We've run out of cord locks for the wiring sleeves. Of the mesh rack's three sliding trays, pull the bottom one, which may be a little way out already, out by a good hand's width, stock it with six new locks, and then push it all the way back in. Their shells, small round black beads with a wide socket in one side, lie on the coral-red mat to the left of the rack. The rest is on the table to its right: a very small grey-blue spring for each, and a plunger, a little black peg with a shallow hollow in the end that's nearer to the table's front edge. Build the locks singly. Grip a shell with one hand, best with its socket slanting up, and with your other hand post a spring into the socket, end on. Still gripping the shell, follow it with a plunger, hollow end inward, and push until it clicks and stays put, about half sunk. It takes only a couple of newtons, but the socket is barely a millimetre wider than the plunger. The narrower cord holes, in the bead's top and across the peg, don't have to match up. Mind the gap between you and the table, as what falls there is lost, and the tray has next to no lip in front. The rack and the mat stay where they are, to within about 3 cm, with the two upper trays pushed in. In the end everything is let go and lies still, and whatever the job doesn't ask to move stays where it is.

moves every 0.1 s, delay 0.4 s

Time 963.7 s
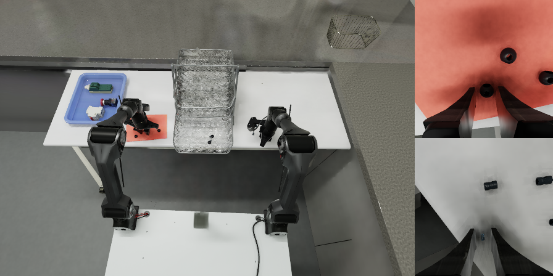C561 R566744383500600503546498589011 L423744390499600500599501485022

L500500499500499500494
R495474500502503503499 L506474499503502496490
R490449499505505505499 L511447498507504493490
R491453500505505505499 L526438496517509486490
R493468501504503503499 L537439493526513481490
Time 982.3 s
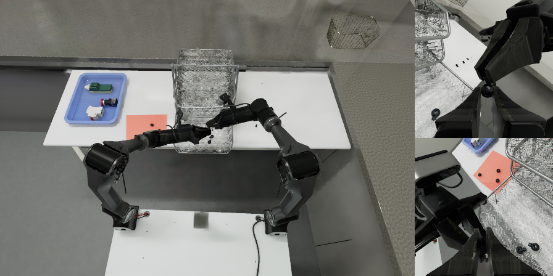C561 R498694374419557511546552572006 L501700368594520527534444424014

R499507496
R499507497
R498507497
R498507497
R498506498
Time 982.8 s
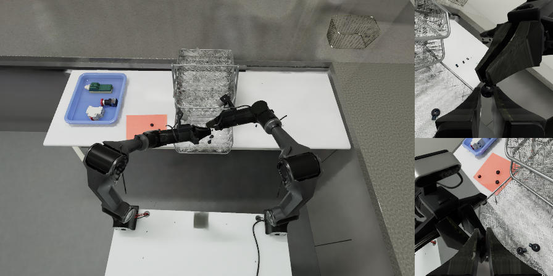C561 R498694374418556513547551572006 L501700368594520527534444424014

R498506499
R497506499
R496506499
R496506499
R497506499
R497506499
R497506499
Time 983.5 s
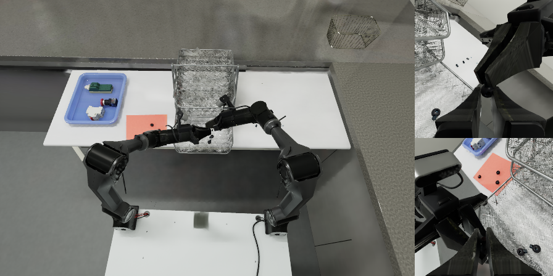C561 R497694374418556514547551572006 L501700368594520527534444424014

R497506498
R497505498
R498504497
R499504497
R499503497
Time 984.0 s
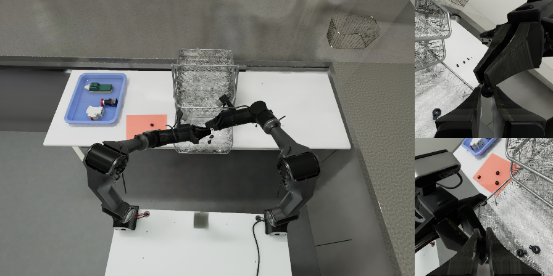C561 R497694374418556514547551572006 L501700368594521528535444424014

R499503497
R499502497
R499502498
R501502498500499501500
R503502498
R503502498502501504500
R504502497502503506500
R504502497503505508500 L501498500
R505500497505506509500 L501497501
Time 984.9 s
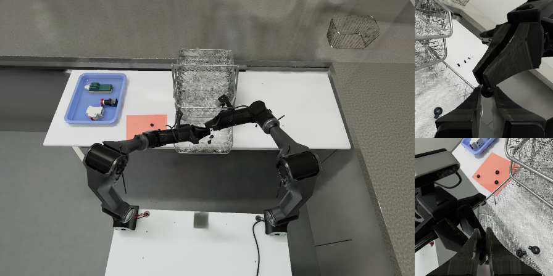C561 R497695374419557514547550573006 L501700368594521528535444425014

R505500497505506509500 L501497501
R505500497506506509500 L501497500
R504499497505506509500 L501497501
R504498498505506508500 L501497500
R504498498505504507500 L501497500
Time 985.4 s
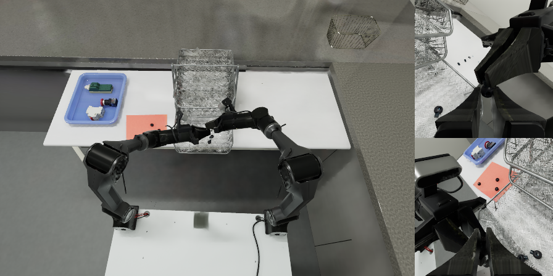C561 R497695374415549520547551572006 L501701368594522528535444425014

R504498498505503506500 L501498500
R503498497503502504500
R503499497
R503499497
R503500497
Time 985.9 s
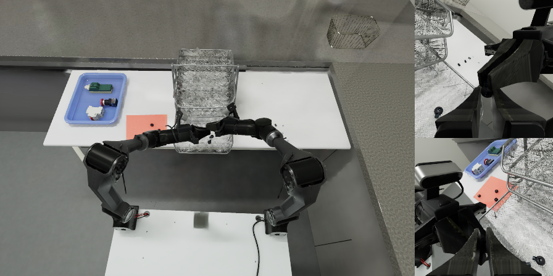C561 R498696373413538530547552571006 L501701368594521528535444425014

R503500497
R502500497
R502500498
R501500498
hold
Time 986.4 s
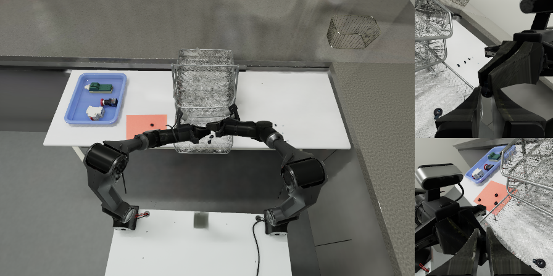C561 R498695373412535533547552571006 L501700368594521528535444425014

hold
hold
R500500500
R500499501
R500498501500499500514
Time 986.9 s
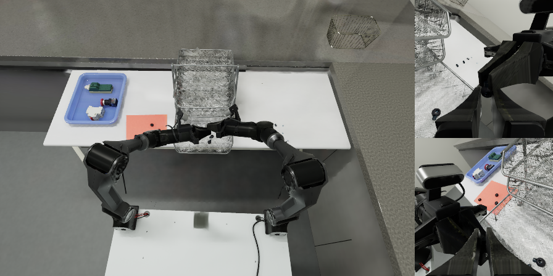C561 R499695373412535533547552572006 L501700368594520527534444424014

R500498502500499500511
R500496503500500500505 L499502500
R499494504 L499502500
R498489507 L499502500
R498485510 L499502500
R498480514 L499503500
R498476518 L499504499
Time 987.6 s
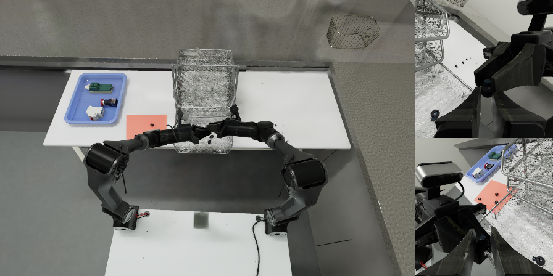C561 R499695373412535532547552571017 L502700368594520527534444424014

R523486519503507489500 L498512502506493512490
R547498519506513477500 L496518505513486522490
R567506520509519469500 L493524507517483532490
R576507523511523466500 L491529507516483537490
R580510524511524467500 L490531507512486541490
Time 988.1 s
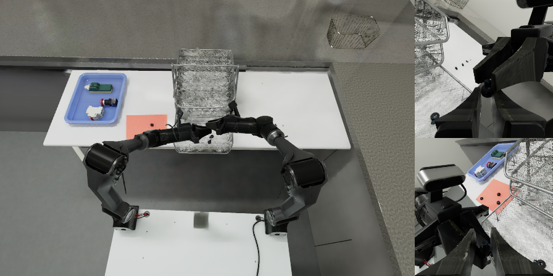C561 R498693374412538529546552572017 L501698369594519529535446424014

R584513527511524467500 L489532507509489544490
R586517531507519469500 L489529508503493545490
R589519536504516470500 L488528507498495545490
R588521539498510474500 L488530506490499544490
R586525541493505476500 L487533503483502543490
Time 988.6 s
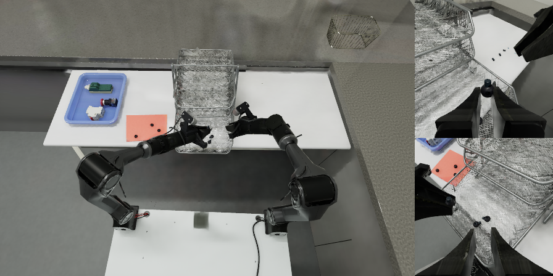C561 R522700374441569541572522566017 L500705372571545554565484426014

R585527541490501479500 L487533500478506539490
R585529540489499479500 L486532499474508535490
R583528538489497480500 L485530499473511529490
R582528536488496480500 L482529499472512524490
R573523532491495482500 L480529498475511519490
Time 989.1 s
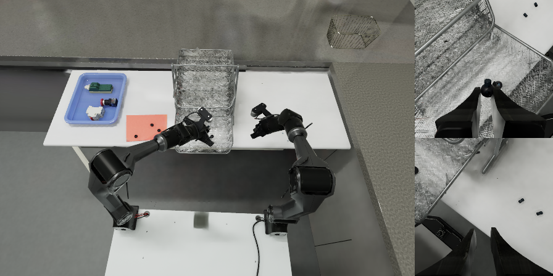C561 R557715380475592530580502559017 L498714377532581549568516429014

R564518528493496484500 L480529496477510516490
R548512524498497487500 L481531493483507513490
R537509522501498489500 L482532492488505511490
R524507519504499492500 L483525491492503510490
R517507516506499494500 L483518492494502509490
